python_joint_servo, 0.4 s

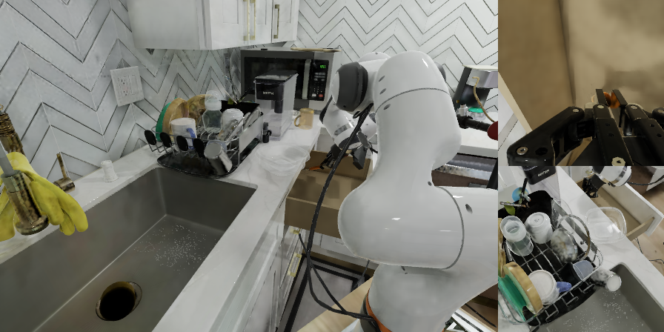R joints -38 50 -3 -86 63 152 -129, 625 -488 -127, 58 1 -81, -48 81 -34, 13. Camera -103 368 426, 75 -47 -46, -53 -85 0
arm.servo_j([-0.667, 0.880, -0.050, -1.505, 1.105, 2.646, -2.260])
arm.gripper.move(0.013)

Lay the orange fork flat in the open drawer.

arm.servo_j([-0.750, 1.012, 0.079, -1.377, 1.233, 2.719, -2.533])
arm.gripper.move(0.000)
